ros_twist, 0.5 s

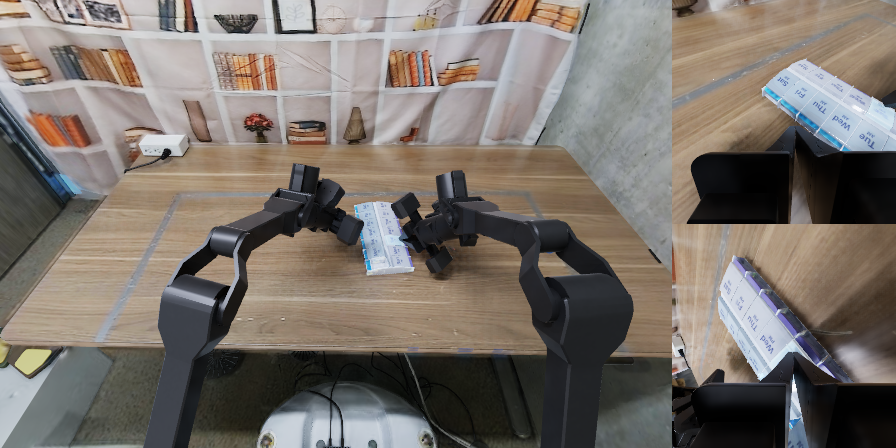R 526 -152 36, 49 43 -76, -56 -51 -65, 0. L 577 -10 54, 53 -58 -62, -69 -72 8, 0. Camera 0 17 632, 70 -1 -72, -2 -100 -1

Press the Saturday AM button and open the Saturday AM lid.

right_twist: {linear: {x: 0.000, y: 0.000, z: 0.000}, angular: {x: 0.00, y: 0.00, z: 0.00}}
right_gripper: {position: 0.000}
left_twist: {linear: {x: 0.090, y: -0.009, z: -0.023}, angular: {x: -0.09, y: -0.25, z: 0.06}}
left_gripper: {position: 0.000}
